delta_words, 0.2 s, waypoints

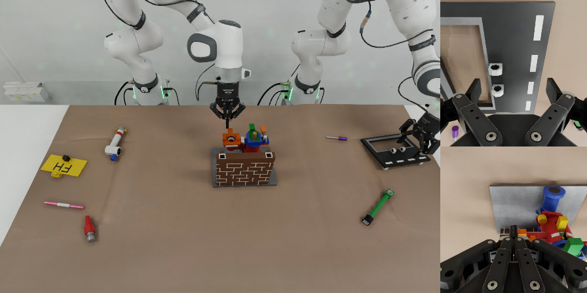R 31 721 646, 0 93 -37, 100 1 3, 0. L 734 820 603, -22 95 -22, 17 -18 -97, 87. Camera 876, 1 80 60, 100 -1 0

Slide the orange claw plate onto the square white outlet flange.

R right 5 down 4 away 10 tipaway 0 close 1 L right 0 open 1
